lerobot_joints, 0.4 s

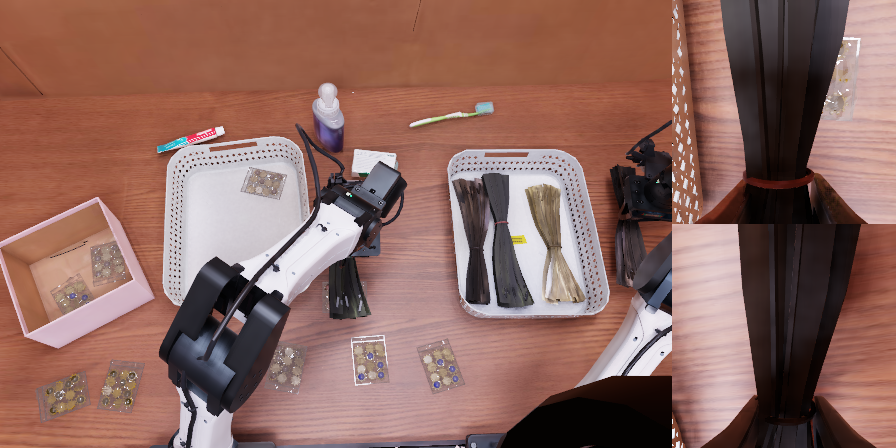R joints -33 139 121 -71 -3 -25, 404 -507 54, 4 2 -100, -14 -99 -2, 22. L joints -36 114 82 -46 -13 -35, 357 32 73, 30 5 -95, 0 -100 -6, 24. Camera 6 58 896, 42 -1 -91, -3 -100 0
{"right_j1.pos": -32.9, "right_j2.pos": 139.2, "right_j3.pos": 121.4, "right_j4.pos": -70.6, "right_j5.pos": -2.5, "right_j6.pos": -25.4, "right_grip.pos": 25, "left_j1.pos": -36.4, "left_j2.pos": 114.1, "left_j3.pos": 82.2, "left_j4.pos": -46.2, "left_j5.pos": -12.7, "left_j6.pos": -34.9, "left_grip.pos": 27}

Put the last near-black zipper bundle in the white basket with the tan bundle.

{"right_j1.pos": -32.9, "right_j2.pos": 137.7, "right_j3.pos": 131.2, "right_j4.pos": -78.2, "right_j5.pos": -2.5, "right_j6.pos": -25.4, "right_grip.pos": 0, "left_j1.pos": -36.6, "left_j2.pos": 110.9, "left_j3.pos": 86.7, "left_j4.pos": -50.0, "left_j5.pos": -12.7, "left_j6.pos": -35.0, "left_grip.pos": 0}
